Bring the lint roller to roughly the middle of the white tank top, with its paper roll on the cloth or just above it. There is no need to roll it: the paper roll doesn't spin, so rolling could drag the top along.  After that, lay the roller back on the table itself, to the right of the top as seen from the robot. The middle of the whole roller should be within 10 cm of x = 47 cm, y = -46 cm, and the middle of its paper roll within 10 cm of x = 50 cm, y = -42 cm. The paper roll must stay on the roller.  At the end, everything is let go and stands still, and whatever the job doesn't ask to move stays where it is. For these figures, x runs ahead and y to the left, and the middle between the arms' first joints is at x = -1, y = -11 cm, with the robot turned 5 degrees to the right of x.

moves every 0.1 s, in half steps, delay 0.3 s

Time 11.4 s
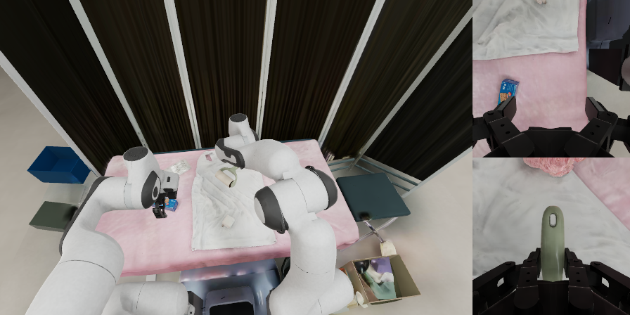C552 R500742423500600500574500433027e535635317 L424710350500600498502498400085e426625233

hold
hold
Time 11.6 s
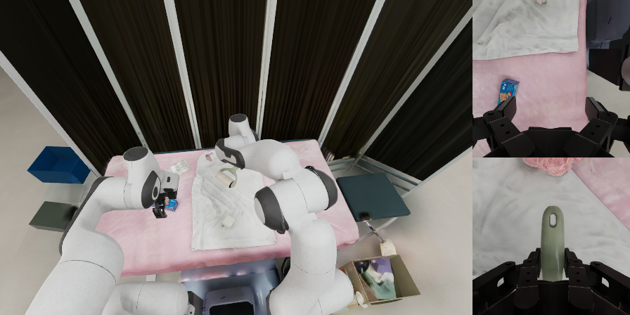C552 R500742423500600500574500433027e535634317 L424710350500600498502498400085e426625233

hold
R498520502504500498490
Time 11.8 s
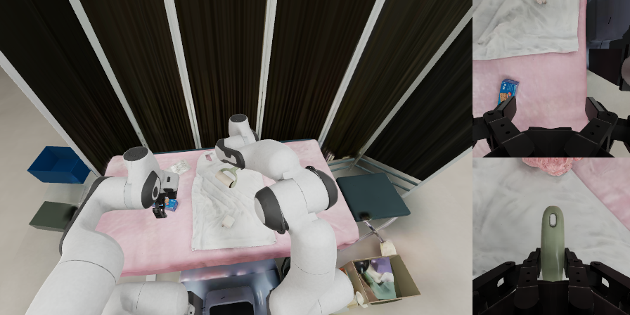C552 R500742422500600500574499433027e535634317 L424710350500600498502498400085e426625233

R498540502506500497490
R498572502511500491490
R498598504515500487490
R495618506517500486490
R495628510517500486490
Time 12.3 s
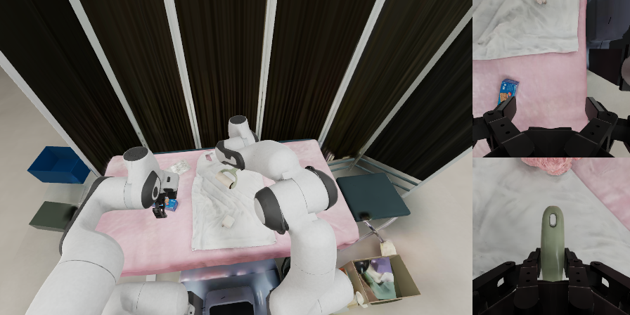C552 R500744422502600501574499433027e535634317 L424710350500600498502498400085e426625233

R495618512515502489490
R496604516513502491490
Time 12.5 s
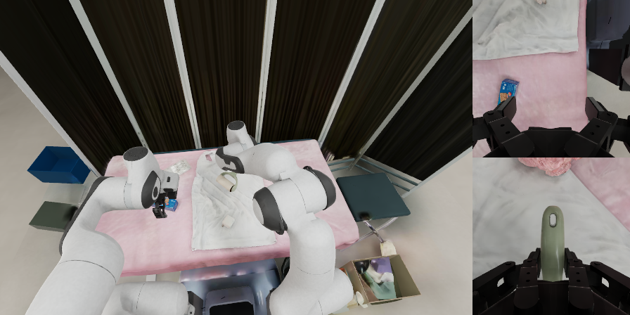C552 R501750421505600504574499433027e534635318 L424710350500600498502498400085e426625233

R496580518509502495490
R498560520506500499490
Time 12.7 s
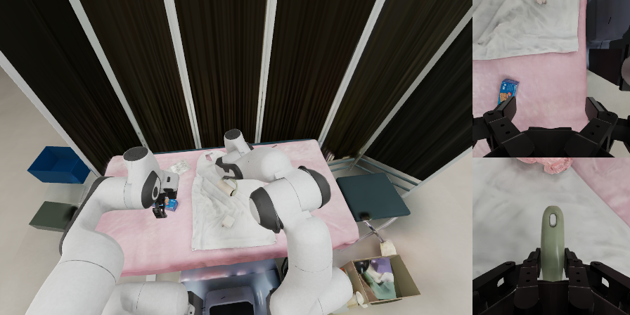C552 R500758420509599508574498433027e532637320 L424710350500600498502498400085e426625233

R498542522
R498532522
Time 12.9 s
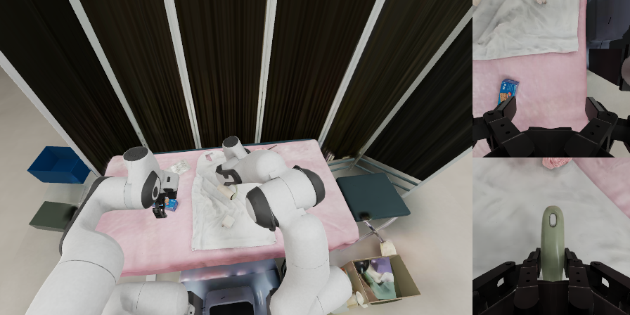C552 R500766420512599510574498433027e529640322 L424710350500600498502498400085e426625233

R498524522
R496518520
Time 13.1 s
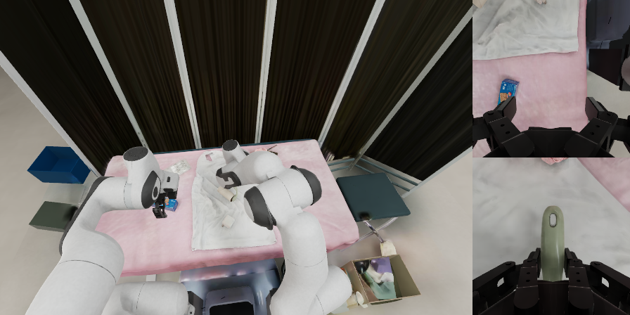C552 R500770420512599510574498433027e528641323 L424710350500600498502498400085e426625233

R496516520
R496516520
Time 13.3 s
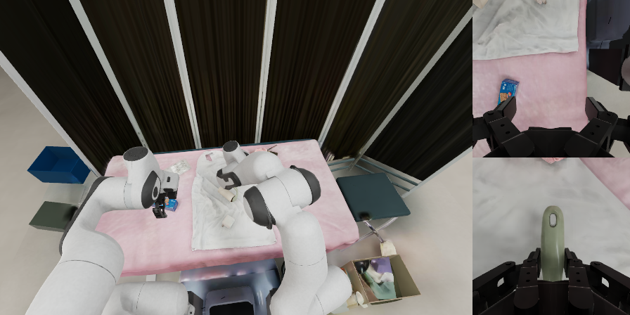C552 R500771420512599511574498433027e528642324 L424710350500600498502498400085e426625233

R496516520
R496516520
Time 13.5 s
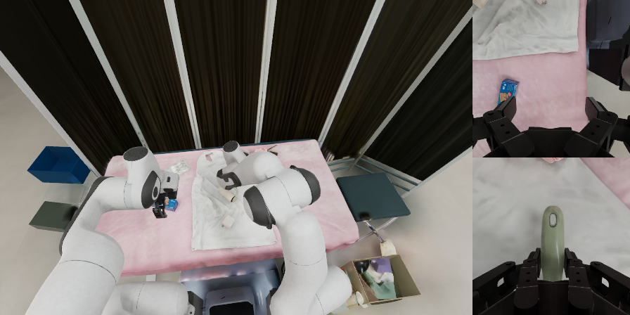C552 R500771420512599511574498433027e528642324 L424710350500600498502498400085e426625233

R496514518
R496510516
R497506512
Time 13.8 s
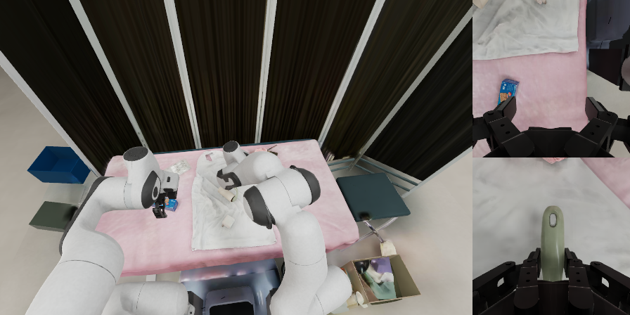C552 R500771420512599511574499433027e528642324 L424710350500600498502498400085e426625233

R497502510
R500500504
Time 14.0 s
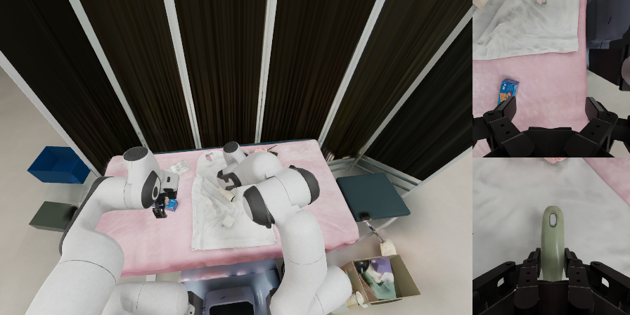C552 R500772421512599512574499433027e528643325 L424710350500600498502498400085e426625233

hold
hold
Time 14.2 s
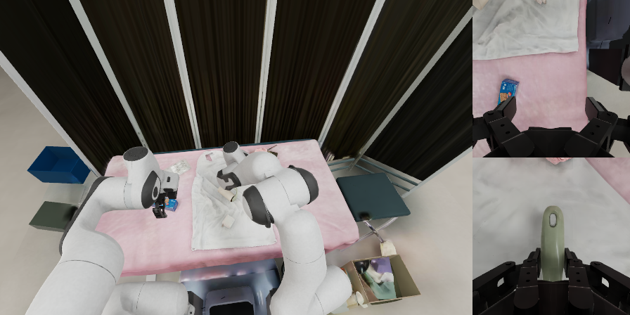C552 R500773422512599512574500433027e528644325 L424710350500600498502498400085e426625233

hold
R502480498
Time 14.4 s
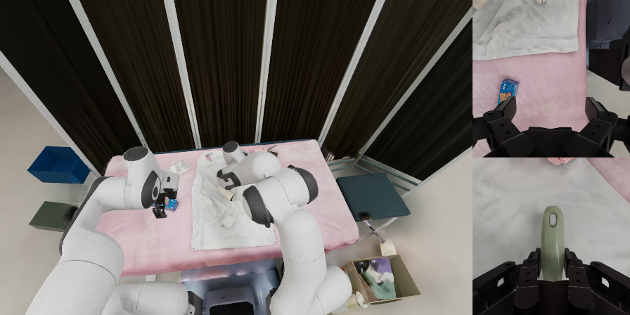C552 R500773423512599513574500433027e528644326 L424710350500600498502498400085e426625233

R502460496
R511424493
R519392486
R559380468494502501490
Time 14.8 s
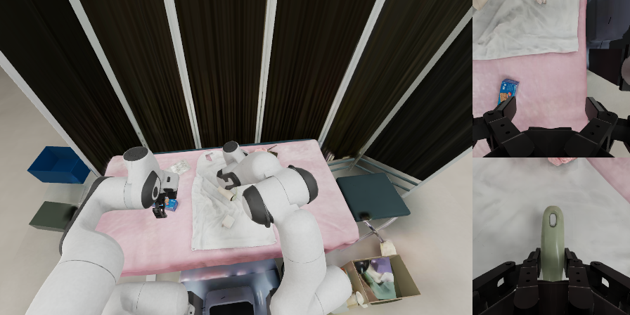C552 R500773423512598513574500433027e528644325 L424710350500600498502498400085e426625233

R593380449492502503490
R629410430489500507490
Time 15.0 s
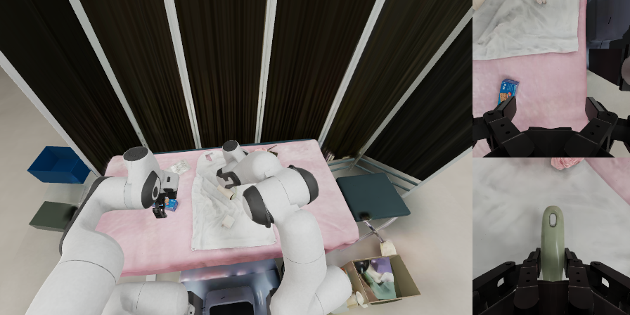C552 R499770424511598514574501433027e528643325 L424710350500600498502498400085e426625233

R649440414485500509490
R656466409485500511490
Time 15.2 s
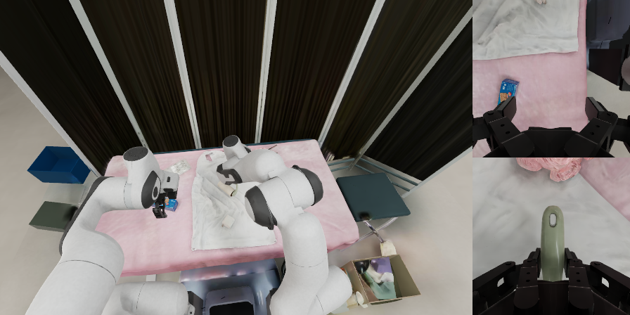C552 R502762425512598515573501432027e530639322 L424710350500600498502498400085e426625233

R654478411485498511490
R648484422487498513490
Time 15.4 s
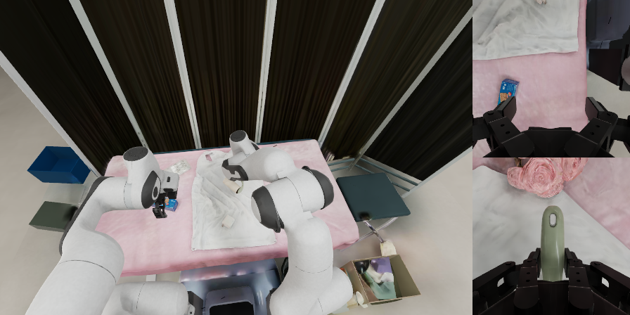C552 R512755424512598514572501431027e535635318 L424710350500600498502498400085e426625233

R643486434489498513490
R642488450489498513490
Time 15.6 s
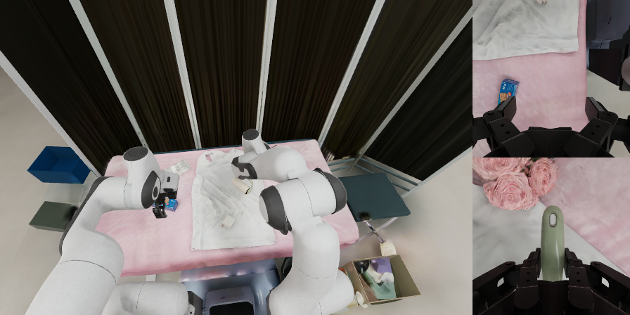C552 R525754420511599511571500429027e540632315 L424710350500600498502498400085e426625233

R640490462491498513490
R637500475490498515490
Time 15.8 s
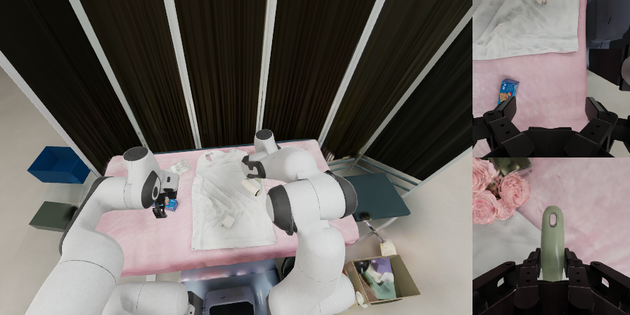C552 R537754417509599508570499429027e544630313 L424710350500600498502498400085e426625233

R634510483488498515490
R611546491489496513490
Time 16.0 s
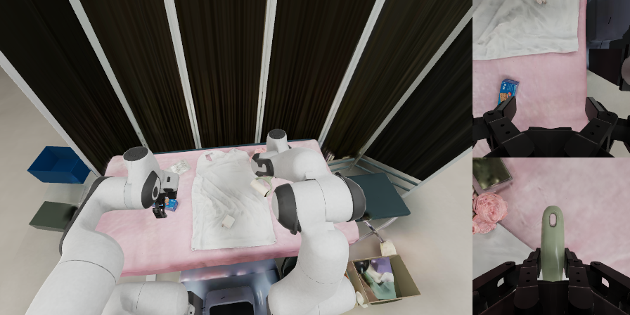C552 R549754416508600506569499428027e547629312 L424710350500600498502498400085e426625233

R590580501489496513490
R550608505491496511490
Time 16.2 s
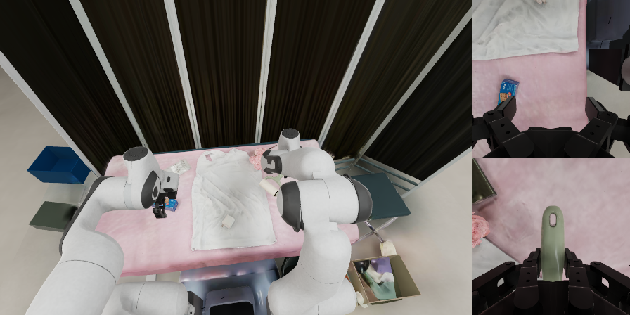C552 R562754415506600505568500427027e551629312 L424710350500600498502498400085e426625233

R521620508495494510490
R499608512499494508490
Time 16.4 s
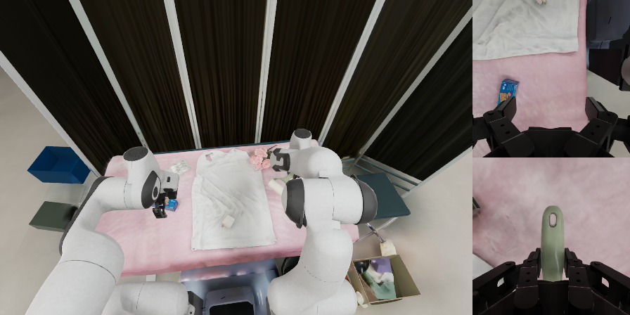C552 R572756414504600503568499427027e554630314 L424710350500600498502498400085e426625233

R489590511499494506490
R487562511501494506490
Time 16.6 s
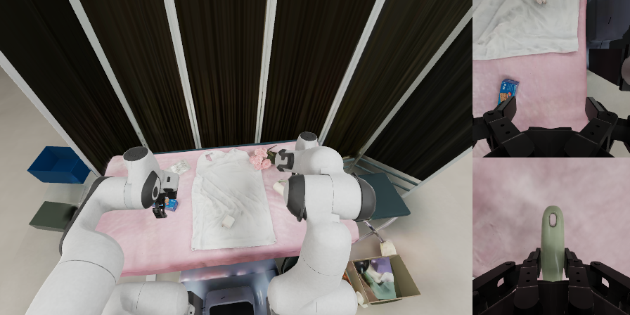C552 R578764413503600500568498426027e556634318 L424710350500600498502498400085e426625233

R487542509501496508490
R489524509503496508490
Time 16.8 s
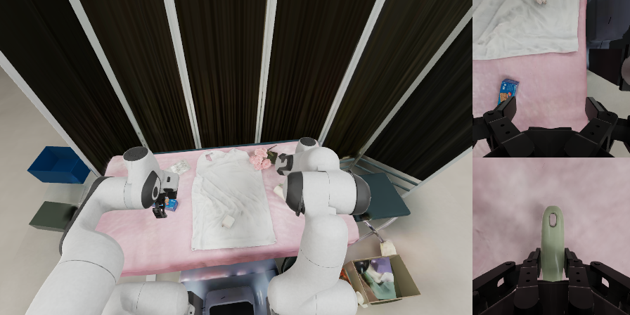C552 R579773413503600499568497427027e556638324 L424710350500600498502498400085e426625233

R489514507503496508490
R489506505503496506490
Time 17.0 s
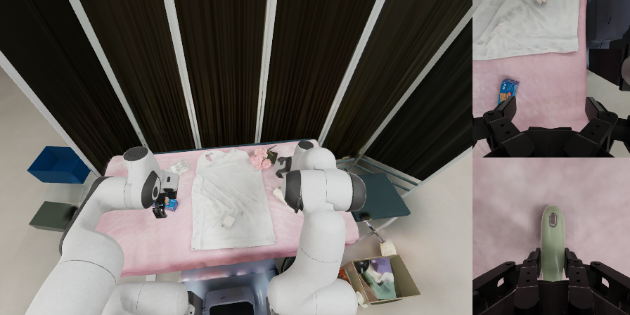C552 R578778414503600499568497427027e557641327 L424710350500600498502498400085e426625233

R490506503501496506490
R490504503501496506490
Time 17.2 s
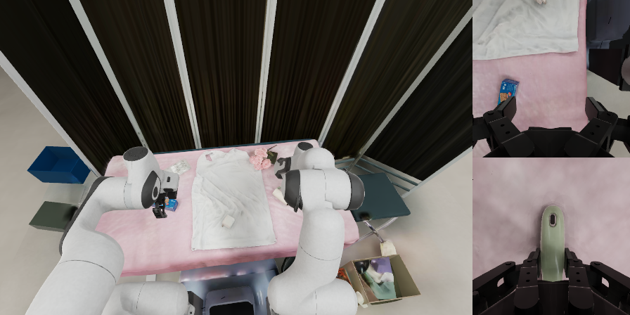C552 R578780414503600499568497427027e557642328 L424710350500600498502498400085e426625233

R490504503501496506490
R490504503501496506490
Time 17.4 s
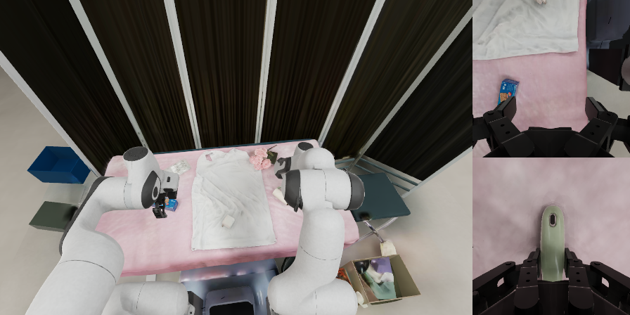C552 R578780414503600499568497427027e557642328 L424710350500600498502498400085e426625233

R490504503501496506490
R490504501501498506490
R494502499
R494502499
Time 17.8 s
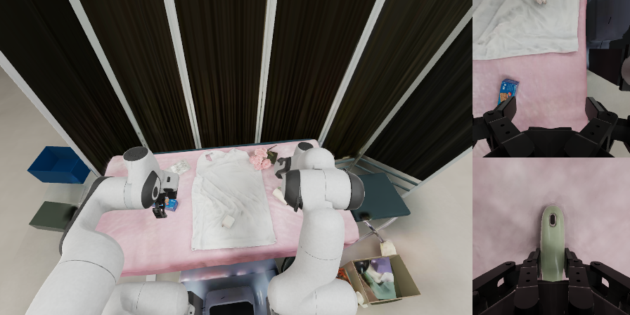C552 R578781415502600499569498427027e557642328 L424710350500600498502498400085e426625233

R496502498
R496502498
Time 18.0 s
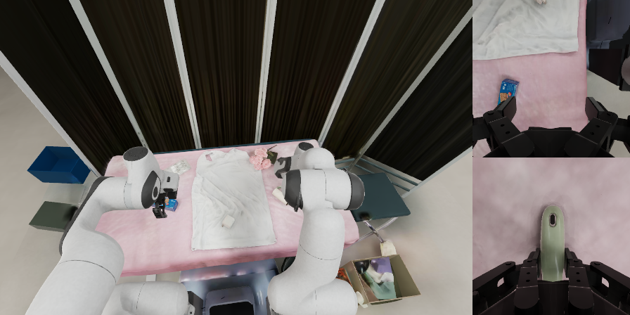C552 R578781415501600500569499428027e557643328 L424710350500600498502498400085e426625233

R496502498
R496502498
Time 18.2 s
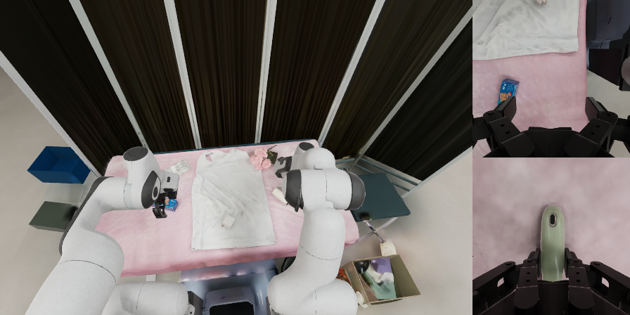C552 R577781415500600500569500428027e557643328 L424710350500600498502498400085e426625233

R496502498500500500525
R496502498500500500525
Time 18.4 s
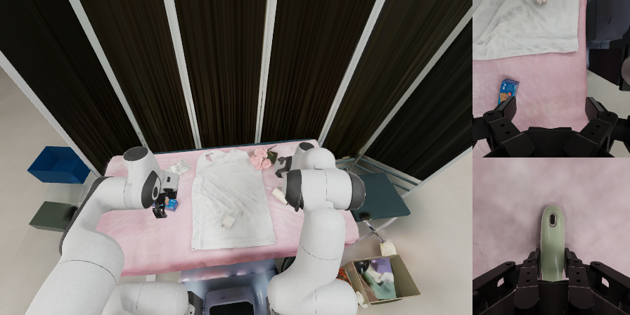C552 R577781415500600500569500428027e557643328 L424710350500600498502498400085e426625233

R496502498500500500525
R500500498500500500518
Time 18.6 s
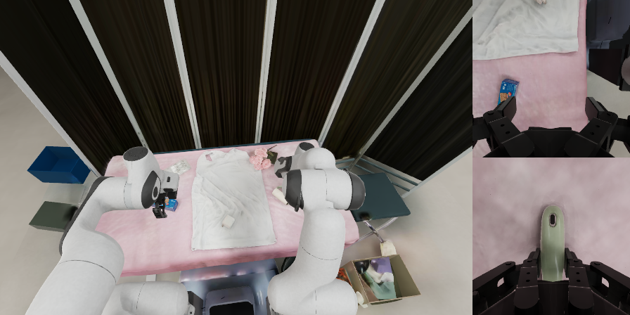C552 R577781415500600500569500428027e557643328 L424710350500600498502498400085e426625233

R506496499500500500509
R508494501
